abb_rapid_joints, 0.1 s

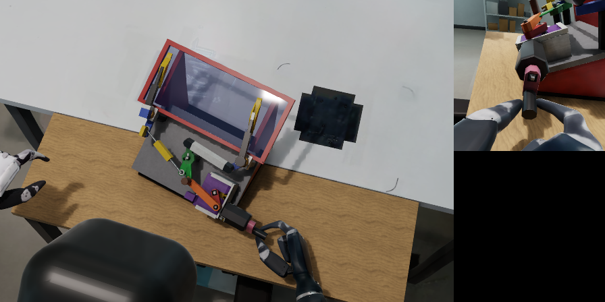R joints 0 3 -11 -17 -24 10 43, 371 -89 56, 22 94 -25, 97 -19 12, 14, tips 1 93 167, 1 132 180, -12 97 120, -32 101 120, -51 103 119. L joints 18 47 30 -44 12 11 -21, 310 324 214, 53 -50 -69, 82 8 57, 37, tips -13 106 157, -14 164 162, 5 116 106, 20 117 104, 41 119 105. Camera -16 -147 1315, 39 13 -91, 31 -95 0
T_ROB_R: MoveAbsJ [0.1,2.6,-11.2,-17.0,-24.1,10.0,42.6], vmax, fine, tool0;
T_ROB_R: g_MoveTo 13.9;
T_ROB_R: Set_thumb [1.0,93.5,166.6];
T_ROB_R: Set_index [1.3,131.6,179.7];
T_ROB_R: Set_middle [-12.0,96.7,120.1];
T_ROB_R: Set_ring [-32.1,100.7,119.6];
T_ROB_R: Set_little [-50.7,103.5,118.7];
T_ROB_L: MoveAbsJ [17.8,46.7,29.9,-43.7,11.9,11.2,-21.0], vmax, fine, tool0;
T_ROB_L: g_MoveTo 37.4;
T_ROB_L: Set_thumb [-13.3,105.8,156.8];
T_ROB_L: Set_index [-14.1,164.4,161.5];
T_ROB_L: Set_middle [4.7,115.9,106.3];
T_ROB_L: Set_ring [20.1,116.5,103.6];
T_ROB_L: Set_little [41.1,119.4,104.5];

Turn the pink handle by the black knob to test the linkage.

T_ROB_R: MoveAbsJ [-0.1,2.4,-11.2,-16.2,-24.1,9.0,42.2], vmax, fine, tool0;
T_ROB_R: g_MoveTo 0.0;
T_ROB_R: Set_thumb [1.1,93.0,166.8];
T_ROB_R: Set_index [1.3,131.3,179.6];
T_ROB_L: MoveAbsJ [17.4,46.6,29.8,-44.0,12.0,11.4,-20.9], vmax, fine, tool0;
T_ROB_L: g_MoveTo 39.7;
T_ROB_L: Set_thumb [-13.3,106.5,156.6];
T_ROB_L: Set_index [-14.0,163.6,161.5];
